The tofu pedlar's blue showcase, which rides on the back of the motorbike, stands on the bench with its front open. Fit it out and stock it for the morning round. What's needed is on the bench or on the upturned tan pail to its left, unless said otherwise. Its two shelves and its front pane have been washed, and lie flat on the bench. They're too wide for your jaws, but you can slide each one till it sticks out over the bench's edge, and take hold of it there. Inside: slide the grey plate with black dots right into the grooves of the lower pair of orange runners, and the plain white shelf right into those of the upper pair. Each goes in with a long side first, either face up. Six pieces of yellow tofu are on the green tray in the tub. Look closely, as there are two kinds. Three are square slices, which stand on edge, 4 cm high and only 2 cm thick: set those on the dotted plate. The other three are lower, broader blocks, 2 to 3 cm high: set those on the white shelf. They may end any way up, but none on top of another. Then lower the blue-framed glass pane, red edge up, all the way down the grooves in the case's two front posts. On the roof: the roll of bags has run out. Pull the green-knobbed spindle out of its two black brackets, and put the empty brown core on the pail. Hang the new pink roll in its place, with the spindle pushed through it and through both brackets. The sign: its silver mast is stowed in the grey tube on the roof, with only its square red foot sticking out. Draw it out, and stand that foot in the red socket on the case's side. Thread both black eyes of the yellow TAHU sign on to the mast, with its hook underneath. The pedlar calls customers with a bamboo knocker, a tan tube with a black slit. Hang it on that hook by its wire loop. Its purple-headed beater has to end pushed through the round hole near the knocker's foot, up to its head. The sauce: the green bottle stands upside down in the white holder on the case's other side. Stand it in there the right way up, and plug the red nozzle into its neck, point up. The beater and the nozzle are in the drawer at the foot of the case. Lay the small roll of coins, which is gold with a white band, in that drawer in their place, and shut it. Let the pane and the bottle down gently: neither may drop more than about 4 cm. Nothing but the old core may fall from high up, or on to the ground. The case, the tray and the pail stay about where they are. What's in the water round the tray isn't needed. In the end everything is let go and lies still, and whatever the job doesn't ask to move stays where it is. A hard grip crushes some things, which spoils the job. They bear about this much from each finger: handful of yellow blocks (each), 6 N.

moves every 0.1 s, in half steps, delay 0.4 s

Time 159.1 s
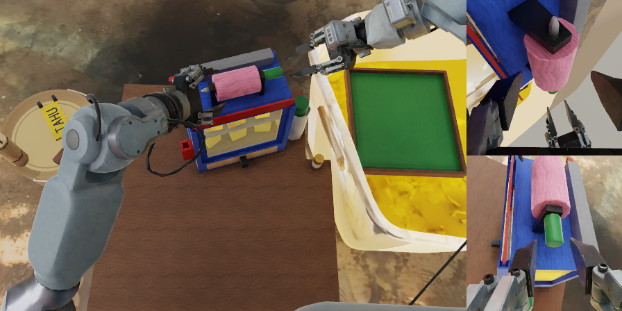C566 R523664373424564504477467591033e622595292 L489663365552557564484433573063e413681258

R519538377489524511500 L466504454536518528494e488496391
R517536377491522511500 L468508456534520528500e496496394
R519538379491524511500 L469506460534520526500
R517536379489524511500 L468508468530522526500
R515536379490524513500 L470508474528524527500
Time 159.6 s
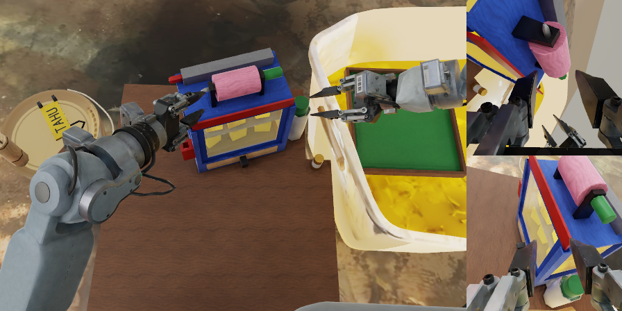C566 R532669351421558519502471596033e642598266 L481660354552547571512413548035e404678237

R515536383492526513500 L470508486528524527500
R517536383489526511500 L471510492526526527500
R517534383490526513500 L472510502524528527500e442438491
R518534385490526513500 L473510509522528527500e422416504
R518536385490526513500 L475518513518530530500
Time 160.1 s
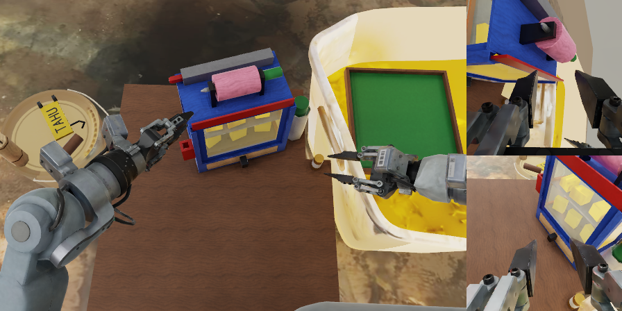C566 R539678324422552534527479594033e651608232 L475660345558538572541410515034e401674217

R518534389490528513500e430472346 L480516519516532528500
R511534400492526515500e430464376 L481518529514534530500e405346565
R504536409494522515500 L482522535512536533500e426346580
R487536429496516519500 L479522541510534533500
R475536445499512522500 L480516545512534533500
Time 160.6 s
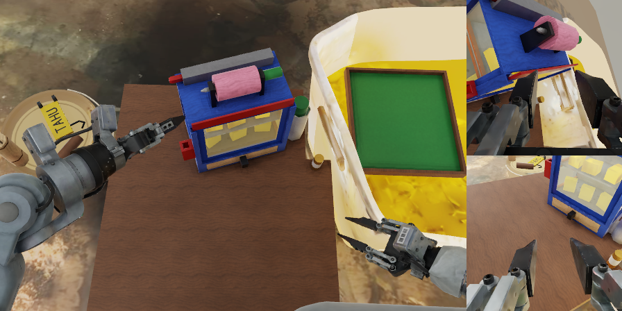C566 R545686297427547549550488586033e644615191 L471660346568538563561423481034e388656218

R457534467505504524500e498554498 L480512547512534533500e512178642
R443534483509500525500e501588510 L469524544511534539500
R425528510516496530500 L477534543509536539500
R410530524520490532500 L483524544511536535500
R402528537524486531500 L484512550514536532500
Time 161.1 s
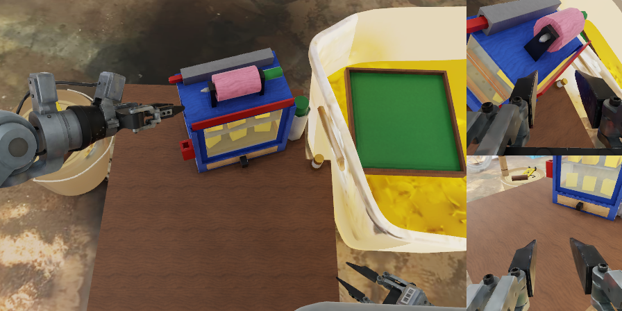C566 R542694280428536559563498578033e633613174 L470662354574549545567444451034e374613240

R398526541524486531500 L484510550514536532500
R414522537521488525500e411652515 L484512548514534532500
R429522531517490520500e413620517 L486508550514536532500
R457516524510494515500 L488508548512536531500
R472512516507496509500 L486506550514534530500
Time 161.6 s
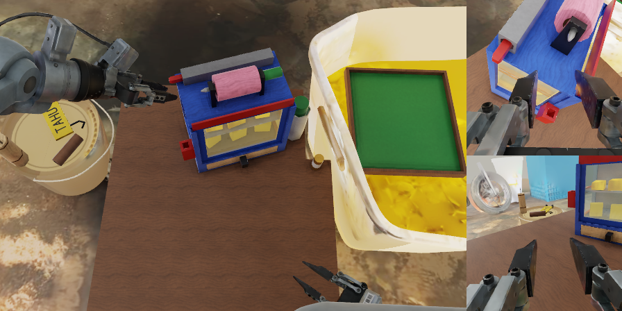C566 R522699284418505557557501582033e629644179 L465667363568568527559472424034e387576267

R487508506 L487506542511528525500
R494504499e478510489 L490504534509522521500
R498502496e478504483 L493504523506516515500
L498500516505510507500e512502515
L497502508e501506504
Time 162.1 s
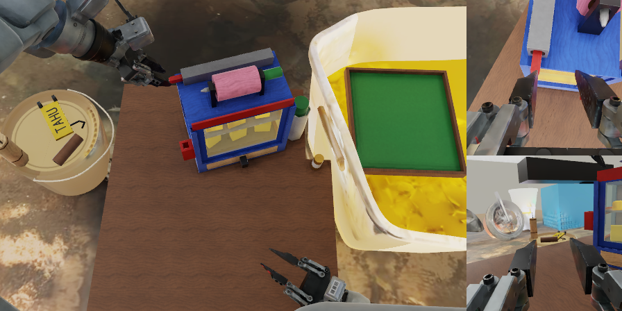C566 R509703289415487552552500585033e614668183 L462670373554582516536495407034e402568283

hold
hold
hold
hold
L504514503500500500493
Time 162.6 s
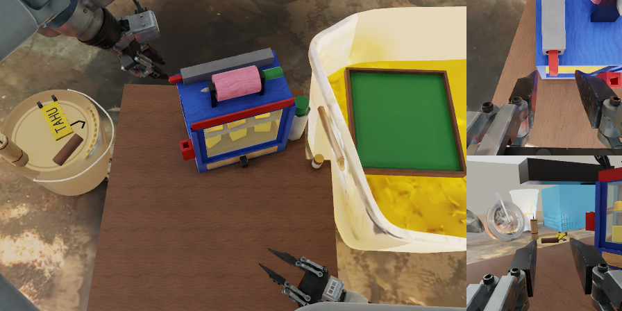C566 R508703289415487551552499586033e611670182 L461671377548586514526501404034e407567288

L513528504500500500493
L519544504500500500495
L525548505
L522542501
L516530500
L508512501500502500471
L504504501500502500471
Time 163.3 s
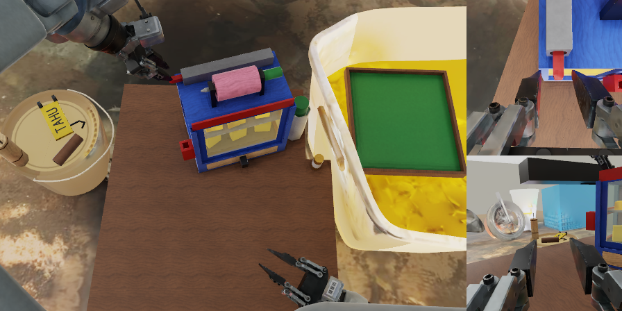C566 R508703289415487551552499586033e610670182 L463676379548586515527502404028e408569290

L502498502500500502481
L502498502500500502489
L502498500500500500489
L502498500500500500489
hold
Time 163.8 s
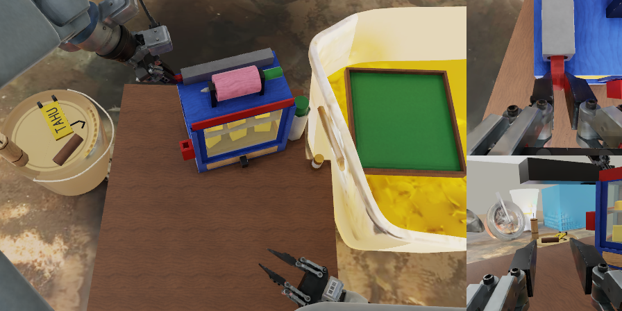C566 R508703289415487551552499586033e610670182 L465681379548586514526501403010e409572293

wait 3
L485500496
L469500492
L448500486
L437500484
L435500484
L438500486
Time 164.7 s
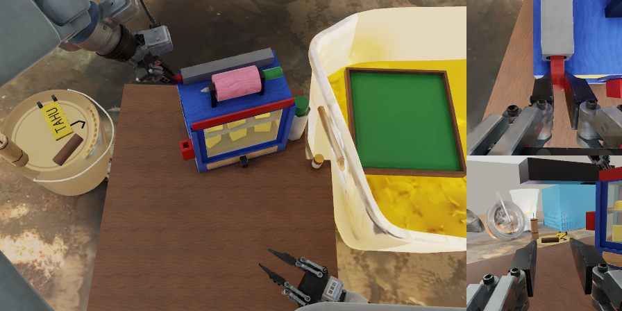C566 R508703289415487551552499586033e610670182 L464681378548587514526501403011e409571293

L452500490
L467500494
L484500498500500500523
L492500499500500500523
L494500501500500500520e491508495
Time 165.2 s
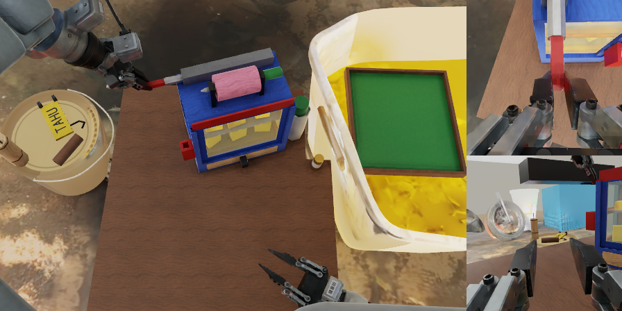C566 R508703289415487551552499586033e610670182 L451681374548587514526501403011e403572288

L496500501500500500507e491508495
hold
L496504499
L496504499
L496502499
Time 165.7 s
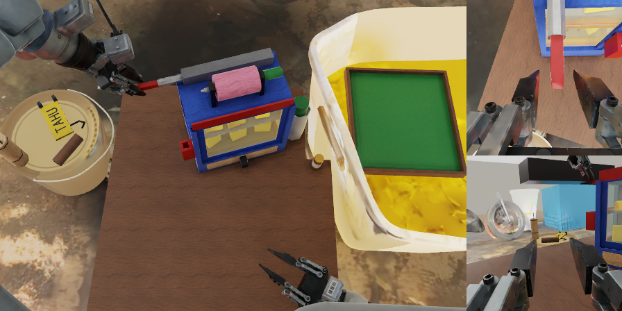C566 R508703289415487551552499586033e610670182 L448681374548587514526502403032e401572286

L502500500507498505500
L506500501513496508500
L520494497522496515500
L524492497531496522500
L535490491534498526500
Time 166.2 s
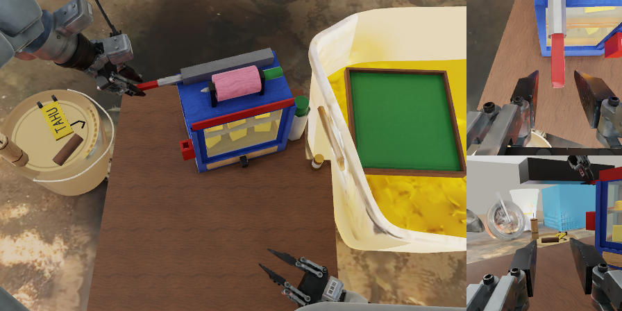C566 R508703289415487551552499586033e610670182 L448681374547587515526502404033e401572285

L537492487534496526500
L535494488534496526500
L537494487534498526500
L535496489534498526500
L537496489534498526500e521494524
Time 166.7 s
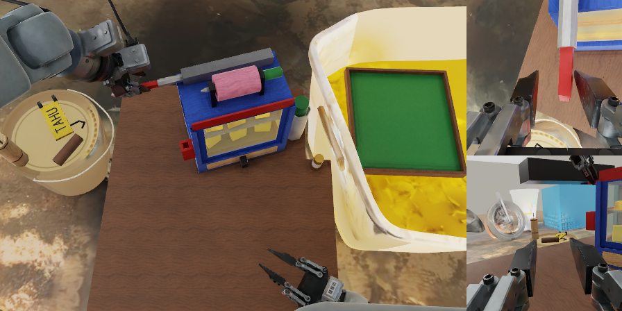C566 R508703289415487551552499586033e610670182 L450681377529587540529532410033e399566278

L535502491529498522500
L533510492523500519500
L520514499511500511500e547488540
L515518504e548480530
L501508508500500502466
